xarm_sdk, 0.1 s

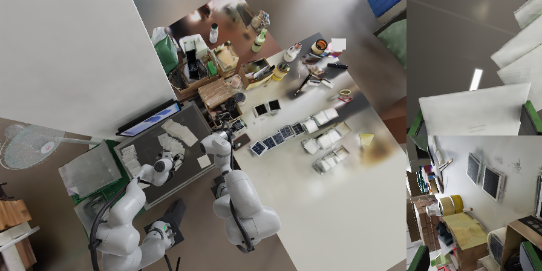R 394 -600 281, 6 -89 -45, -3 45 -89, 91. L 407 -51 25, 0 -10 -99, 36 -93 9, 89. Camera 319 -275 1364, 13 -7 -99, -49 -87 0
right.set_servo_cartesian([393.6, -600.4, 281.5, -116.9, 0.3, -176.3])
right.set_gripper_position(850)
left.set_servo_cartesian([406.9, -50.9, 25.5, 174.6, 2.0, 20.8])
left.set_gripper_position(832)

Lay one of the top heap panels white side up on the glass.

right.set_servo_cartesian([393.6, -600.4, 281.4, -116.9, 0.3, -176.3])
left.set_servo_cartesian([372.2, -7.3, 34.5, 176.0, 2.7, 15.3])
left.set_gripper_position(628)
